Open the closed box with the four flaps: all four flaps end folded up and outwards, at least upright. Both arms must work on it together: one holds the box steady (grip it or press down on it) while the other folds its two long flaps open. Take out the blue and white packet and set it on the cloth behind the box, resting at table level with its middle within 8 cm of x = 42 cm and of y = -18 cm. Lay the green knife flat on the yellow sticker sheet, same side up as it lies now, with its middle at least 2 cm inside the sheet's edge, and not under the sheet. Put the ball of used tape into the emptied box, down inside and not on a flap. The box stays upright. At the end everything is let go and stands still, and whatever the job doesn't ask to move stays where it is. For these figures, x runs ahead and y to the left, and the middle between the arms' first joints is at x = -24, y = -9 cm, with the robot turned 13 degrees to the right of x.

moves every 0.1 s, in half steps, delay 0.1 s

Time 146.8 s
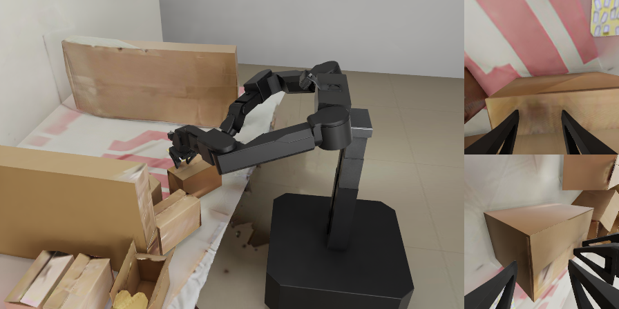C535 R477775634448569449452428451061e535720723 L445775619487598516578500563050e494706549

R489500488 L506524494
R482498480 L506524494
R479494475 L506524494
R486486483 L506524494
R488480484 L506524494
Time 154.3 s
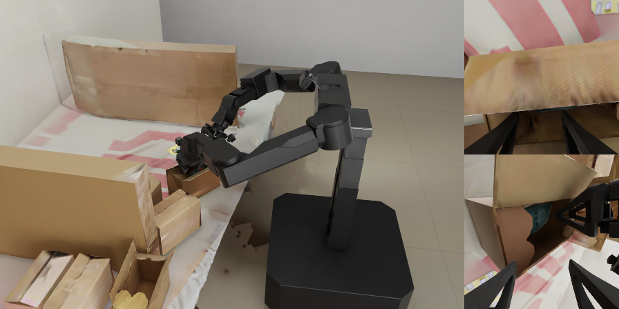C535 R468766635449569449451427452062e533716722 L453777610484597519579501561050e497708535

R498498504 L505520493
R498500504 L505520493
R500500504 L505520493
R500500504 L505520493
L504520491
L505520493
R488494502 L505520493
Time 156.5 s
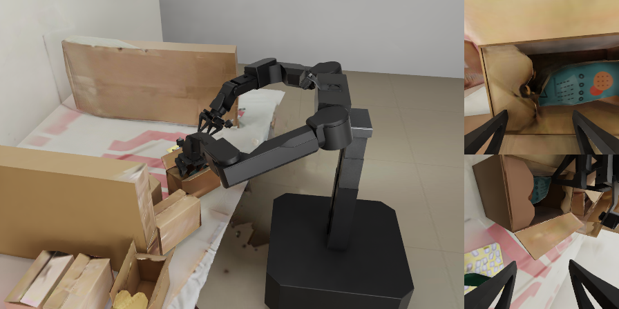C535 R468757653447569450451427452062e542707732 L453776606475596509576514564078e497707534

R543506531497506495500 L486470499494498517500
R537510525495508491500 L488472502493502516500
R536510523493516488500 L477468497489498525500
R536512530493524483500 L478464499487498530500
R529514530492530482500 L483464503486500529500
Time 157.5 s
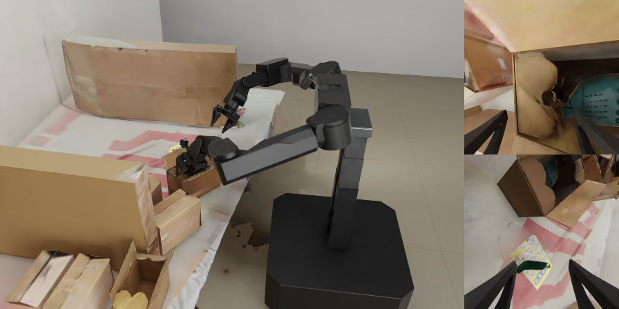C535 R480759665447576462422438487062e555710740 L448777603449586496566542562078e496707538

R521516520491530480500 L469500474
R521516520491532480500 L473492476
R520516519489532481500 L476484474500494500500e504498484
R524518521491530480500 L480474477500494500500e503494482
R524516521493530479500 L476468479502492503500
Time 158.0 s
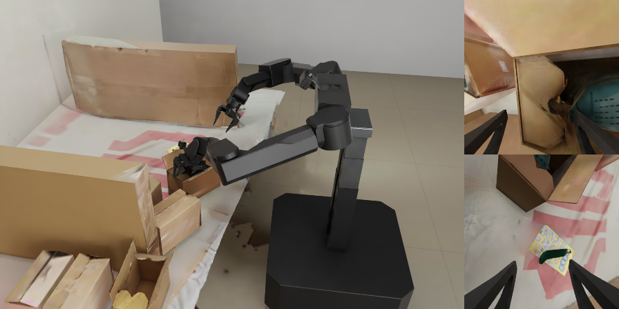C535 R484761669450581470414452516062e558712741 L446777602450586496568542560078e496707537

R522514518491532480500 L479460487502494503500
R522514518489532481500 L481454490
R524516518491530480500 L478446490
R524516521491530480500 L474440492
R522514518491532480500 L472440488505498504500
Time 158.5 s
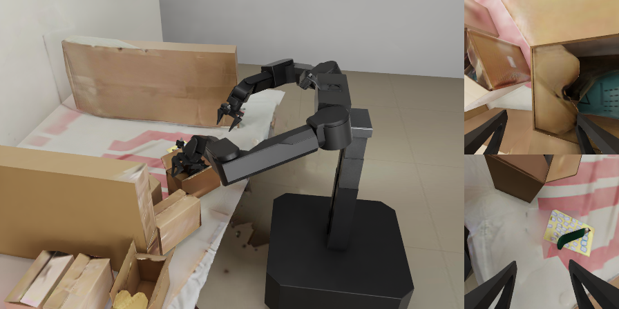C535 R488762674457587476417472548062e562713742 L445773599451587494567542560078e497705535

R523516519491532480500e518520503 L467438482505496504500
R523514517489530481500e518520503 L458442471503494505500
R523514517489532481500 L454448471503496505500
R522512518491530480500 L447460464504494502500
R523512517491530480500 L440466456505492504500
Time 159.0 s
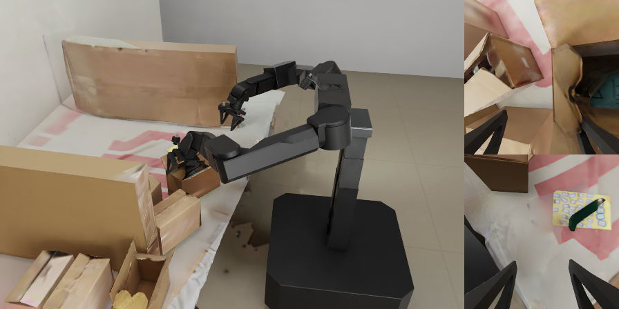C535 R492764678466592479432491573062e564716743 L440768595451587495569542559078e497701532

R520512514494524485500 L438478452503492505500
R518512511496516489500 L444488454503492505500
R513510506498508492500 L460482470505492504500
R509508504 L476474482504494502500
R508508502e502486503 L493454504509496495500
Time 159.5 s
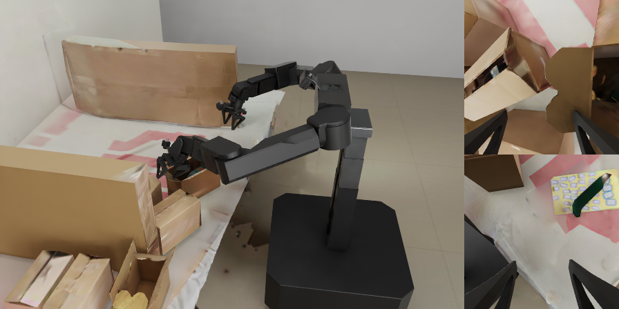C535 R493765680470593481442498581062e565716743 L432768588450586494567543560078e498700530

R508508502e500484504 L502438520516496488500
R508506507 L508430539522496490500e504490491
R505504504 L521440553525496488500e501500495
R504504502 L522464547521500488500
R503504501 L528480549518500487500
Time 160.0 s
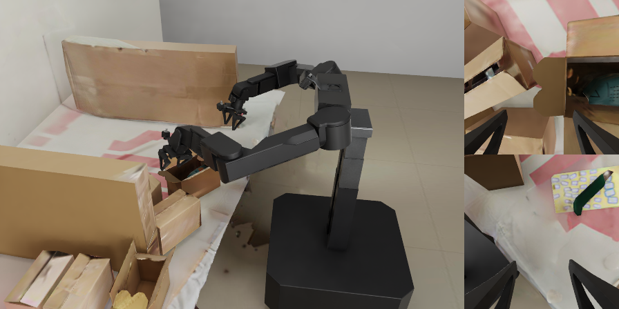C535 R494765681471594480442499581062e565715744 L437760595462592505570526566078e498699529

L537480560522498483500
R503504498 L529474559518502487500
R502502499 L532478567518504487500
Re497486502 L538486570522500483500
Re497484502 L532488560520502486500
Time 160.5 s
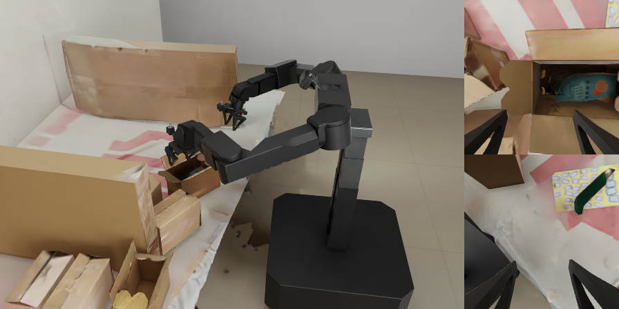C535 R495766680472594480442499581062e565714744 L445760604474595517572507569078e498702530

R498496504 L531490563520502486500
L534490568522500483500
L529490562518502487500
L530494564519502485500
L532496564522498483500
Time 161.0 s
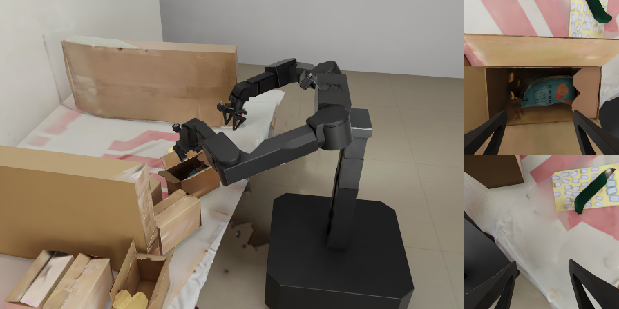C535 R495766681471594481442499581062e565713744 L455762617489595530572487568078e497707534

L523496556518498487500
L522500550515500487500
L512494546516498488500
L509494541516498491500
L509494536513498490500
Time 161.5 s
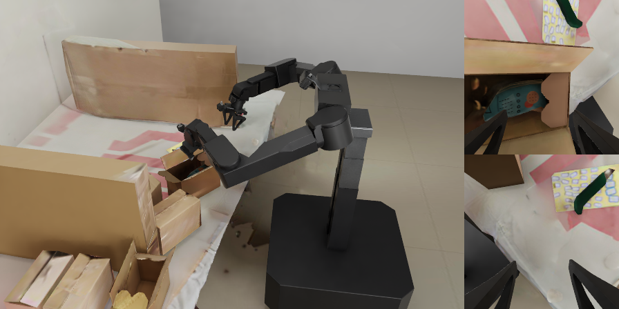C535 R494766681471594481442499581062e565712744 L462765627500591541569471566078e497714538

Re498488501 L505492529511498491500
Re499486503 L498486524510498497500
R500500504 L498486520508498498500
L499486522507498496500
L501488525509500495500
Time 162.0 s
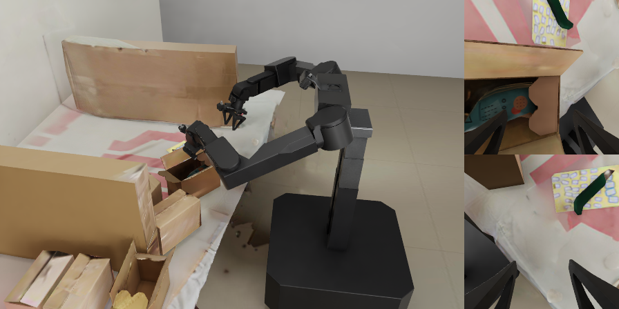C535 R494765681471594481442499581062e564711744 L464767631504589545567464564078e497717540

L502488527509500495500
L501488522509498495500
L497486518507498496500
L495484515506498499500
L493482511
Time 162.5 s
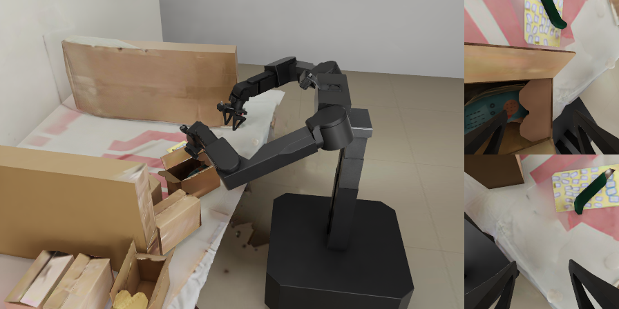C535 R494766681471594481442499581062e565711744 L466768634507588548566460563078e497719541

L494482510
L494482510
L492482509
L493486508
L494490506
L498492504
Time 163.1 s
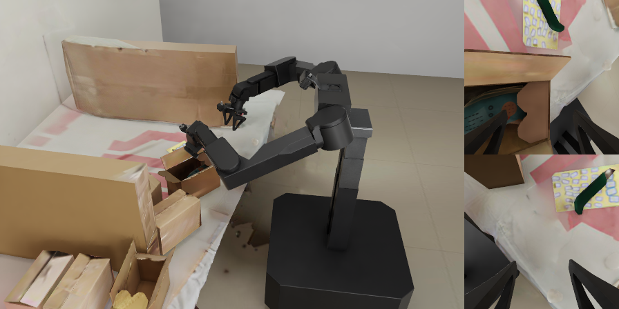C535 R494766681471594481442499581062e564711744 L466767635507587549566459563078e498719542

L498496501
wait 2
L501512502
L503526505
L507550505
L512570505
L515562503
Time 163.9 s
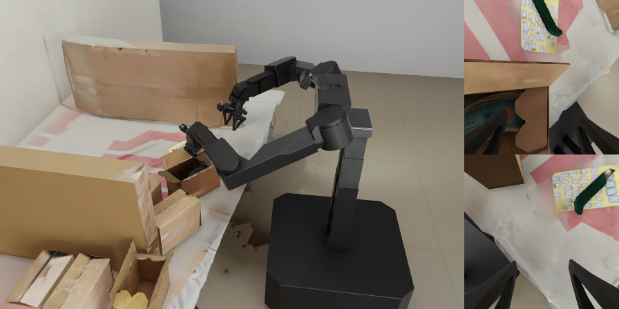C535 R494766681471594481442499581062e564711744 L465770637506585552566457562078e498720543

L519542505
L521520513
L529514518
L530508515
L524502509
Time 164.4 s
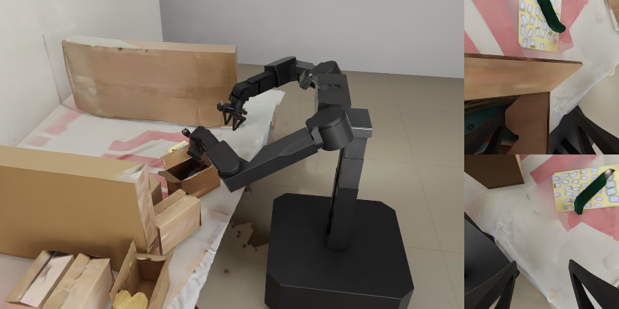C535 R494766681471594481442499581062e564711744 L469775640506585551565457563078e498724545

L516494504e503508501
L515486505e501504502
L515478510
L515474510
L516468512
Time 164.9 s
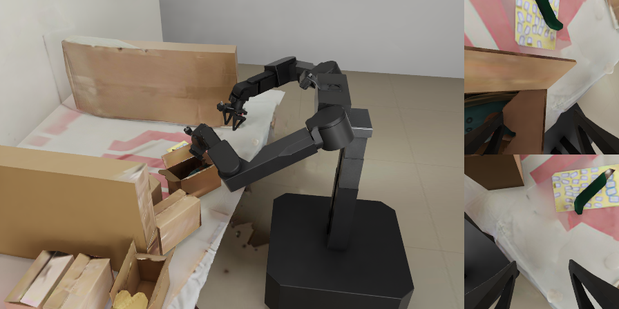C535 R494766681471594481442499581062e564711744 L470773640507586550564458564078e498724546

L514462513
L520458519
L522460522
L529466527
L534470531
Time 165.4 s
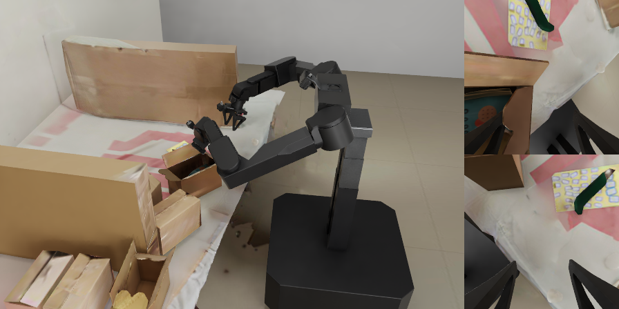C535 R494766681471594481442499581062e564711744 L473766643506587550564458564078e497722547

Re498490501 L545482539
Re498490501 L554492545502506499500
L554508545500506500500
L549522537
L532522516e506526515
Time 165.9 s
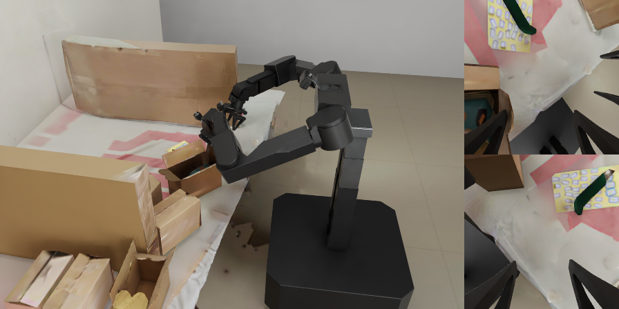C535 R494765681471594480442499581062e564710744 L481762652506586551565457563078e497722552

L520512502e505518504
L502480483
L490452467
L476448433499498510500
L459450401497494518500
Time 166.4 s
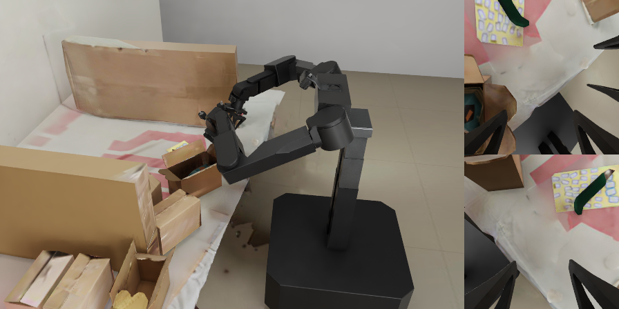C535 R494766681471594480442499581062e563710744 L484760651508586550566458562078e497723551

R491494473 L460464382494492522500
R480484449 L465472382492492523500
R468472403498494504500 L470474383492494523500
R460464382496492505500 L467476383492494526500
R460466378497490502500 L468480380492494526500
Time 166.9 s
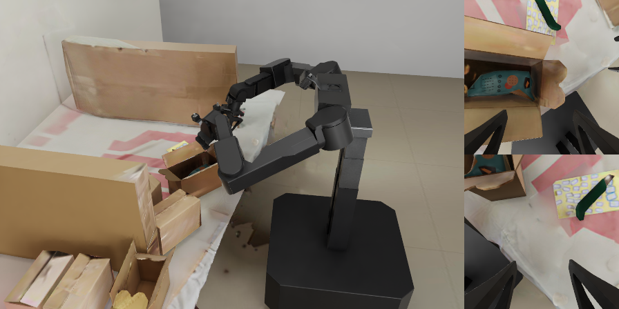C535 R490763672471594482445499583062e555712739 L475752625491588546567471568078e501715529

R457470384499490498500 L470482379491492524500
R451478390500488493500e395482422 L470482379491492524500
R443484397503488489500e396468414 L471480381491492524500
R438496409506488487500 L470480379491492524500
R437510407503488485500 L470480379491492524500
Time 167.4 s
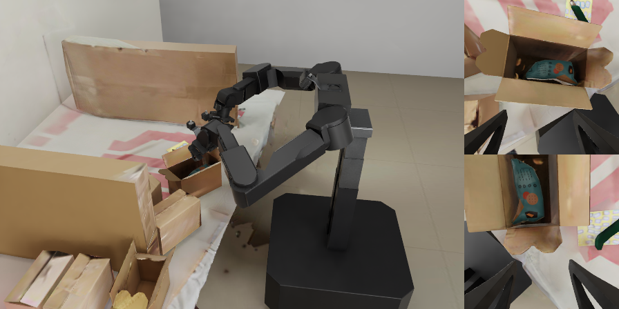C535 R480758645479596480437502577062e531711721 L467748597472587539567489573078e511708508

R436528412503490482500 L476486401492492518500e554492437
R433532419504492484500e428470394 L483488427494494513500e541498456
R444532442502498492500e449464419 L496496465499498505500
R453528470505502501500 L503508482
R478520490 L504508486
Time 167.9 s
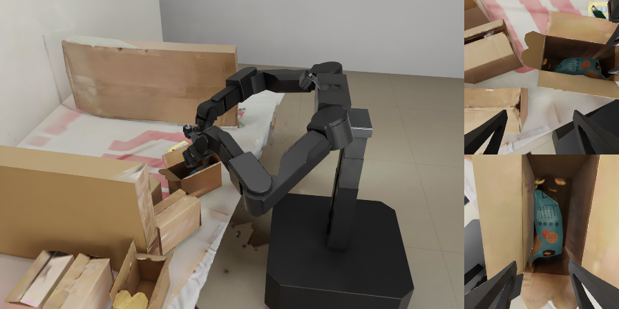C535 R467764626492598480431509572062e516707701 L462744581460585535565499576078e520706497

R492510493 L503506489
R500502488 L503506489
R502502487 L503506489
R502502487 L504506491
R502502487 L504504495
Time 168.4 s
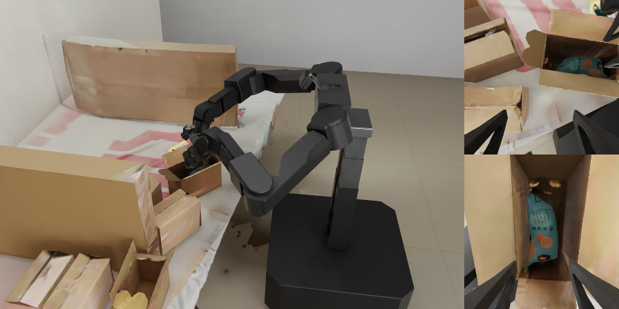C535 R465765626492598481432508573062e515707699 L463744580460585535565500576078e520706496

R501502490 L502504499
hold
hold
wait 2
R503524501
R502546503502502499500
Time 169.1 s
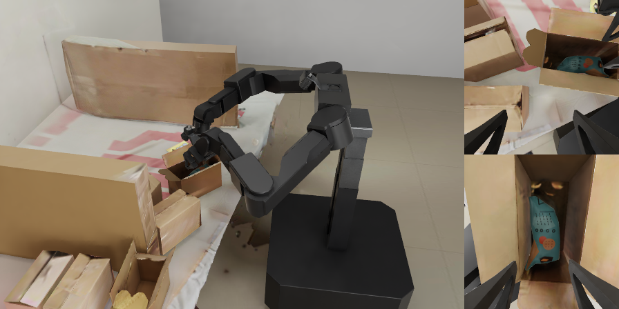C535 R465766625491598480431508572062e514708698 L463744580460585535565500576078e521706496

R507564508502504496500
R506562506503504498500
R504556507e499514491
R503556505502504499500e499514489
R502552508
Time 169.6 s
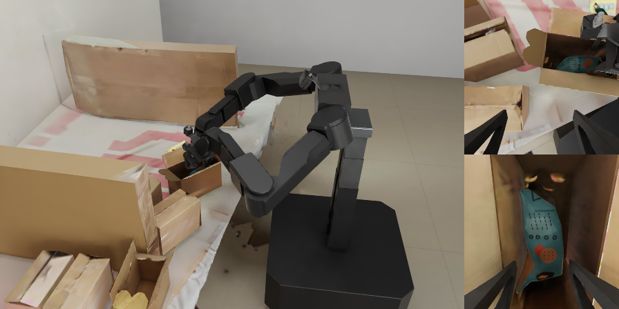C535 R466780626491598482433507574062e515713696 L463744580460585535565500576078e521706496

R500550504
R499542503
R499530503
R501520502
R501518502
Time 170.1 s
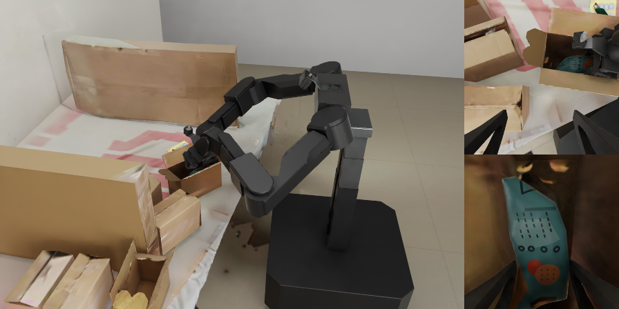C535 R466790626491598482434508575062e515717694 L463744580460585535565500576078e521706496

R501518502502500499495
R502518503502500499495
R503516505502500499485
R505514504502500499485
R503514505502500499485
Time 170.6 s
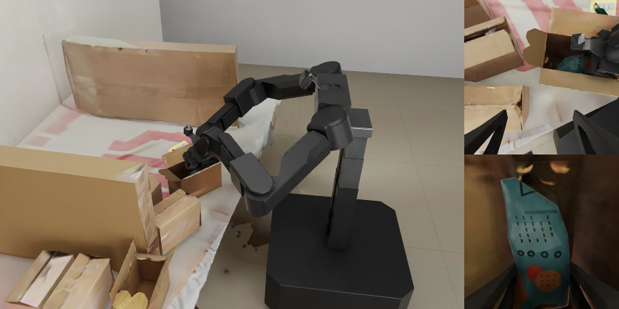C535 R465791626491598482433508574056e515718693 L463744580460585535565500576078e521706496

R504514507502502499492
R504514507502502499492
R503492505502500499492
R499470505
R496438505
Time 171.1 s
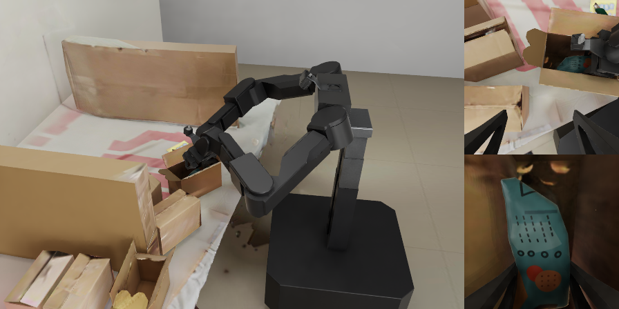C535 R466791626492598483433507574056e514717694 L463744580460585535565500576078e521706496

R489412501
R484390500
R482384501496500505490
R487384501
R487382501497500506490
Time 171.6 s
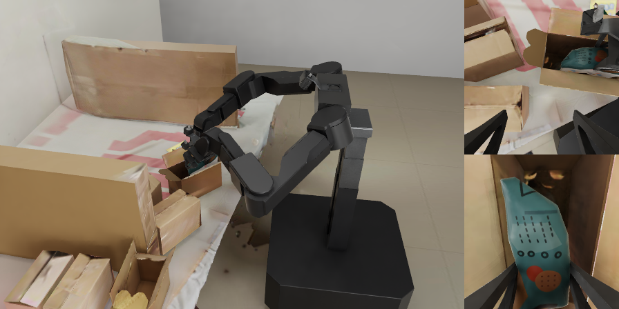C535 R466774626494599484433508574056e514708696 L463744580460585535565500576078e521706496

R487380501497500506490
R488378500496500505490
R488380500496500505490e502410508
R489380501497500506490e506402506
R488418511503500510490
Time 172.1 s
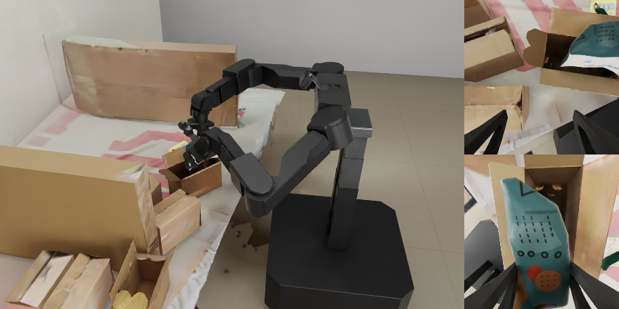C535 R464749625495598482433510574056e513695697 L463744580460585535565500576078e521706496

R495464507
R504494507
R504494507
R504494507
R504494507
R501496506
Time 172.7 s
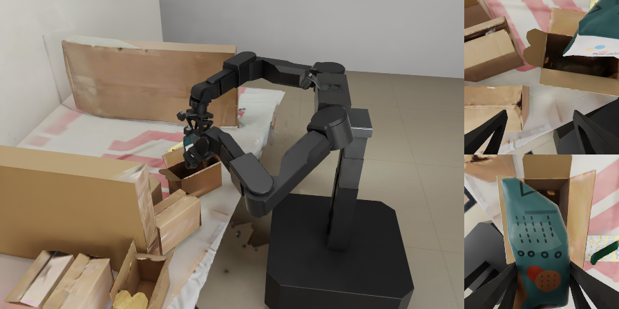C535 R463742626491598483433507574056e514687697 L463744580460585535565500576078e521706496

R501496502
hold
hold
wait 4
R462500522498504504490
R422500545495506507490
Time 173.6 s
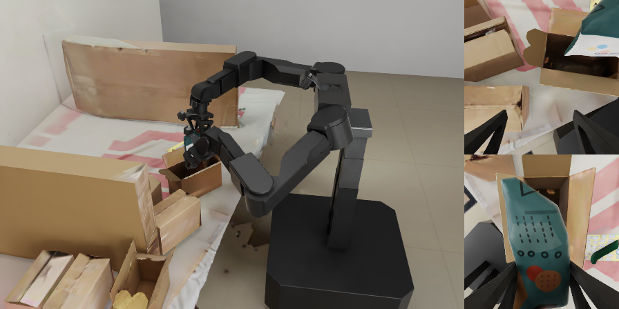C535 R463742626492598482431507572056e514687698 L463744580460585535565500576078e521706496

R391500567493516508490
R386504575493520508490e495492487
R390506570493518508490e491492475
R395508570500514507490
R403514551498514508490
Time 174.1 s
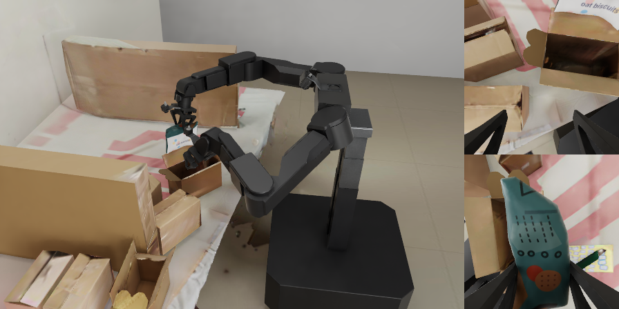C535 R442743640485596477436508576056e513688696 L463744580460585535565500576078e521706496

R417528540498514508490
R447566524499508503490
R471596510502506499490
R486616496
R494616490
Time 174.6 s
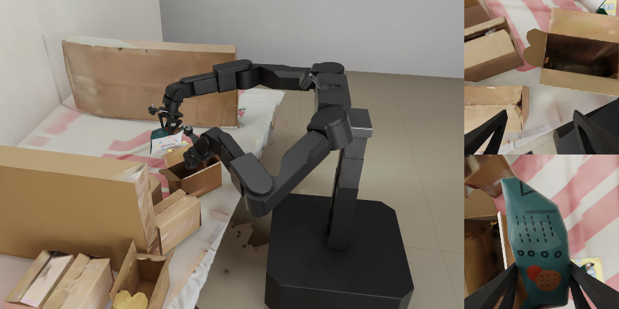C535 R427755646478594474440508580056e509694686 L463744580460585535565500576078e521706496

R498610488
R499602491
R506594490e498556457
R510590490e500554461
R509568483495504499490
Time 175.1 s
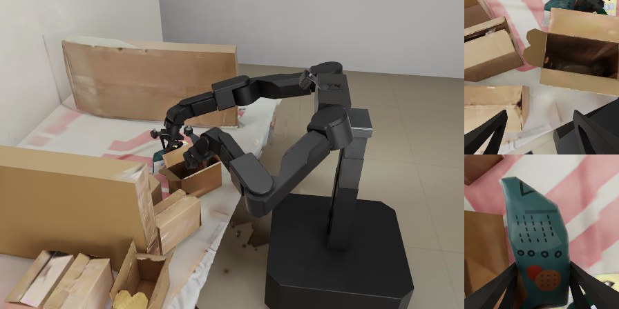C535 R427781644479595477440505580056e507707674 L463744580460585535565500576078e521706496

R504550486
R496530493
R497522502
R499520505
R501520506
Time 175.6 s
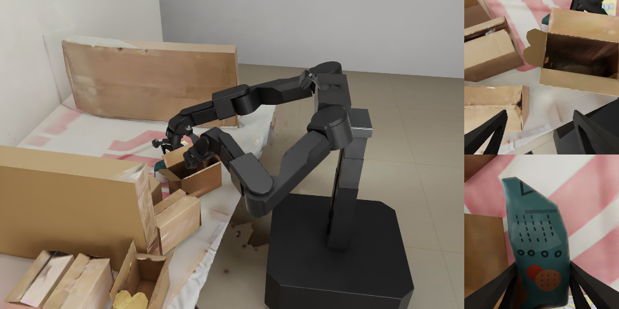C535 R428790641479594473440509579056e507713666 L463744580460585535565500576078e521706496

R504518507506502499514
R505518509506500499512
R506518506505500497509
R505514501
R503510498
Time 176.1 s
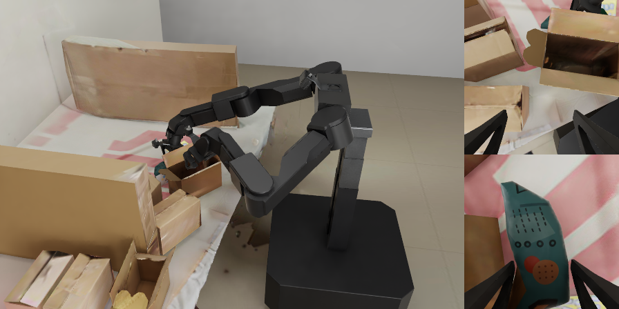C535 R428791642478594475441508580067e507713663 L463744580460585535565500576078e521706496

R503508498
R502480503
R505452509
R504420516499504505500e514472658
R513388523493500508500e522460667
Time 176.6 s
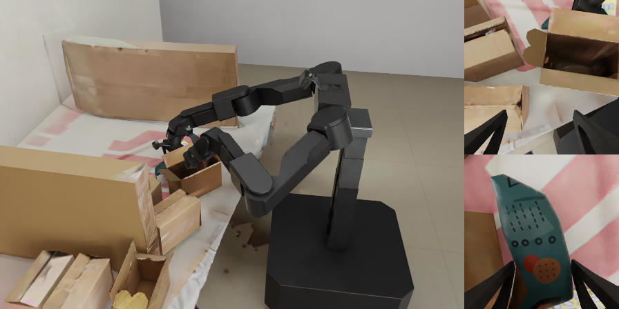C535 R429791644480596479444506582067e508713669 L463744580460585535565500576078e521706496

R528386532494508513500
R542396533494516517500
R566424555495526519500
R580440576496534521500
R592454584497538523500
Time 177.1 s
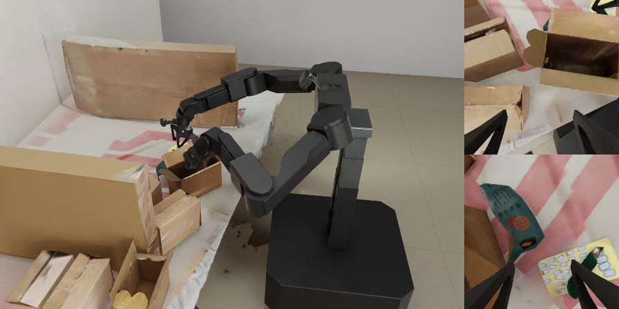C535 R436773661466593486464501593067e518709704 L463744580460585535565500576078e521706496

R602476573497536518500e594534612
R612496547496530516494e588546586
R614500534494530517494
R622504532500528516500
R623508533501530518500
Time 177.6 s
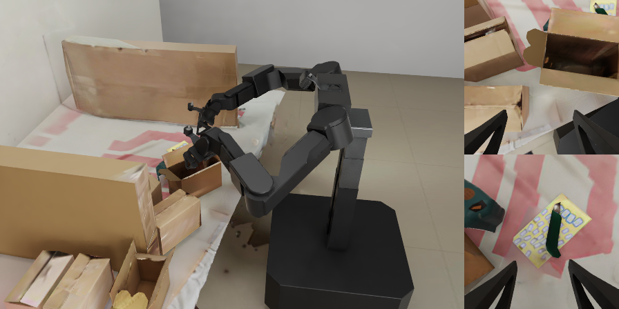C535 R460771682448585505504497600061e539716728 L463744580460585535565500576078e521706496

R626516527500528516500
R628520526498528513500e579558529
R625516532499530514500e583562524
R625520532496532514500
R614518534498534513500
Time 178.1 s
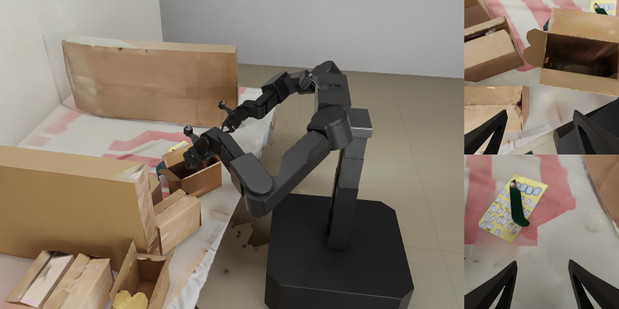C535 R490777694441576527537496593061e558730734 L463744580460585535565500576078e521706496

R602516534496538509500
R586530529491546501500
R580550530488556495500e666692384
R563558538488562491500e697754240
R576552556485578490500e663732158
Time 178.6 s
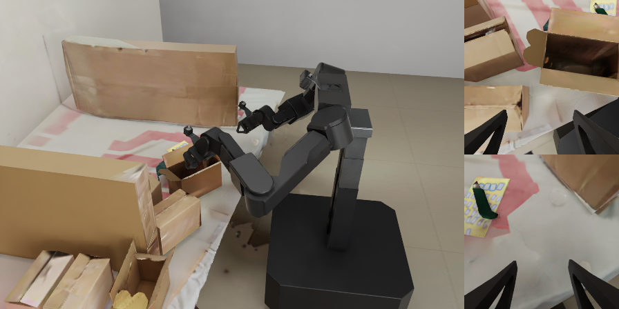C535 R508779699444572542561501579061e582757722 L463744580460585535565500576078e521706496

R596562574482592485500e605670161
R612578579478600478500e552610192
R602582553477580476500e512554276
R555558519480548489500
R514512520496518498500
